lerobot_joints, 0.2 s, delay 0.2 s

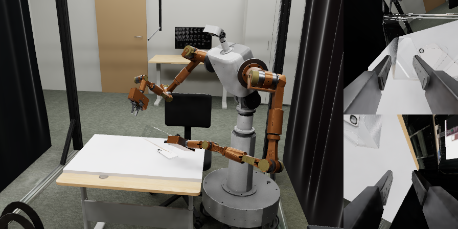R joints 145 -61 -86 -103 59 82 -92, 515 -250 222, 45 61 -65, 65 27 71, 26. L joints 50 69 -39 -101 0 13 11, 392 64 124, 44 -86 -26, -79 -23 -56, 30. Camera 940 1610 902, -33 -88 -34, -94 35 0
{"right_j1.pos": 144.9, "right_j2.pos": -61.0, "right_j3.pos": -86.1, "right_j4.pos": -103.0, "right_j5.pos": 59.2, "right_j6.pos": 81.8, "right_j7.pos": -92.0, "right_grip.pos": 32, "left_j1.pos": 50.2, "left_j2.pos": 69.0, "left_j3.pos": -39.2, "left_j4.pos": -100.6, "left_j5.pos": 0.5, "left_j6.pos": 12.7, "left_j7.pos": 11.0, "left_grip.pos": 35}

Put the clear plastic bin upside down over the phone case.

{"right_j1.pos": 144.8, "right_j2.pos": -61.3, "right_j3.pos": -85.9, "right_j4.pos": -103.0, "right_j5.pos": 59.1, "right_j6.pos": 81.9, "right_j7.pos": -92.1, "right_grip.pos": 31, "left_j1.pos": 57.8, "left_j2.pos": 72.6, "left_j3.pos": -42.8, "left_j4.pos": -101.1, "left_j5.pos": 20.4, "left_j6.pos": 9.0, "left_j7.pos": 26.2, "left_grip.pos": 20}
